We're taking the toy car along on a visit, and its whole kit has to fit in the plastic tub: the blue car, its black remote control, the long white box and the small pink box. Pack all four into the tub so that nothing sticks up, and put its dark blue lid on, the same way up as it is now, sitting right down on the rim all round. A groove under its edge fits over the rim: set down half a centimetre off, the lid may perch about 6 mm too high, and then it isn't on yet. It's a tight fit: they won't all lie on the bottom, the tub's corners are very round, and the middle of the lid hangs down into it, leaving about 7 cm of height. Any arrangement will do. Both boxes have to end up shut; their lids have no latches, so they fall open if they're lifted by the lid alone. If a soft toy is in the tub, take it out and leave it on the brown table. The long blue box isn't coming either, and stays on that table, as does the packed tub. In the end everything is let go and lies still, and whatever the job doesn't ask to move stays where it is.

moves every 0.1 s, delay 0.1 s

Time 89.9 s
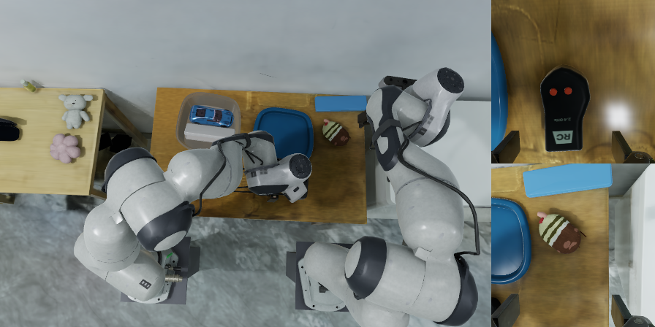C578 R602779340486599501599514494088e573667234 L522831304482598501489499401087e452683273

L503520503501502500476
L504518504501502499492
L505516504
L505514504
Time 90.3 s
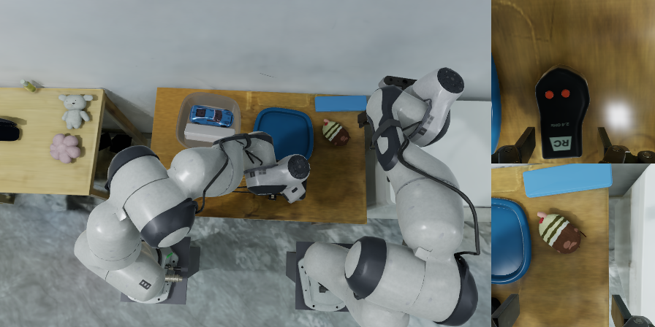C578 R602779340486599501599514494088e573667234 L521834303482598501488499401063e453684274

L505512503
L505511503
L505510503
L505510503
